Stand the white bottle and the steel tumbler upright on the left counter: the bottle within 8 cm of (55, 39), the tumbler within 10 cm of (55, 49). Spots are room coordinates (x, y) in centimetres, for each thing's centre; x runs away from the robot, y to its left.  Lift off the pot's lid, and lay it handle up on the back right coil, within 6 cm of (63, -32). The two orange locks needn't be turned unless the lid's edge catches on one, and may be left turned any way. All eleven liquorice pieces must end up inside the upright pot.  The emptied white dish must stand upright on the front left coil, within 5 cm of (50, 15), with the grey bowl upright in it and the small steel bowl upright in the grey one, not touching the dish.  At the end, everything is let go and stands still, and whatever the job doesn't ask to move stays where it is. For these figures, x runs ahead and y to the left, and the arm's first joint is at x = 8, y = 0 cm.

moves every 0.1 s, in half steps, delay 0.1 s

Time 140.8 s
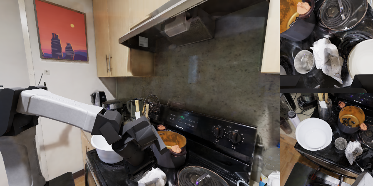C509 R502591342545577544534531411029

R515510405490520514500
R514512407490520514500
R516514409490520514500
R518516409490520514500
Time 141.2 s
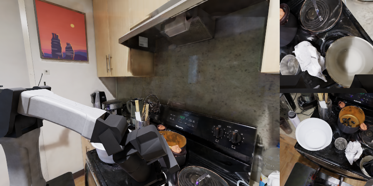C509 R506593328548581534521527406029

R518518411490520514500
R516526413492522513500
R516528423492520513500
R515528433493516511500
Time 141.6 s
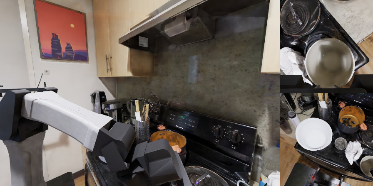C509 R510597314548584524508523403029

R517522443495514509500
R516512455497512505500
R517508461496510503500
R518506467498508500500
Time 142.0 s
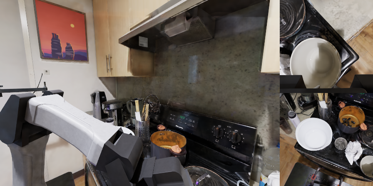C509 R511602307545587519501521402029

R520508469498508500500
R522508469498508500500
R522506471498508498500
R522504471498508498500
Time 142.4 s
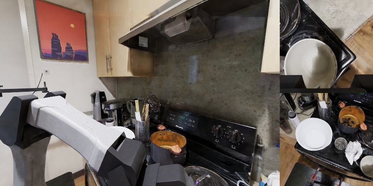C509 R512604305544588517498520402029

R520504471500510498500
R519504473500508498500
R517502477500506498500
R516498482
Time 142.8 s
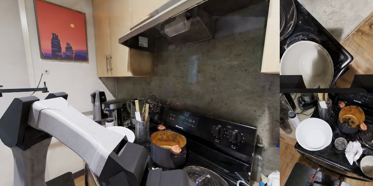C509 R513605303545588516496519402029

R514496484
R514496484
R512498484
R508498487
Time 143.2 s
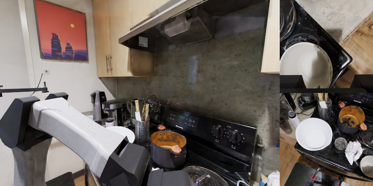C509 R514605302545588515495519402029

R503498494
hold
hold
hold
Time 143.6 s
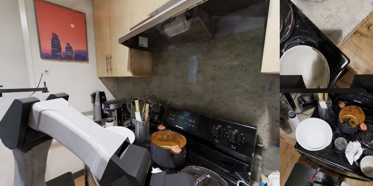C509 R515604301546587514494519402029

R496502503
R496502501
R496502503
R496502501
R496502501
R496502503
hold
R496502501
R496502501
R496502501
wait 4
R504522499500502502500
R510540499
R510538499
R516540502
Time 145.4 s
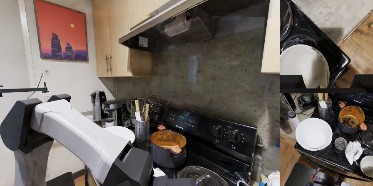C509 R515607301544589515493520402029

R521536503499502494500
R525536503499502494500
R523534503499502494500
R521528503497500494500
